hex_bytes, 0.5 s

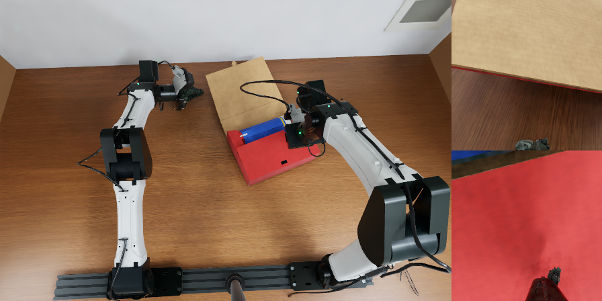R 208 705 315, -3 97 22, 99 -1 16, 0. L -94 758 520, 91 34 25, 26 2 -97, 0. Camera 797, -1 93 37, 100 1 0

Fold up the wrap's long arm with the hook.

80D7FA7E67F48157FFFFF80E7FC7F28047F1802FFF
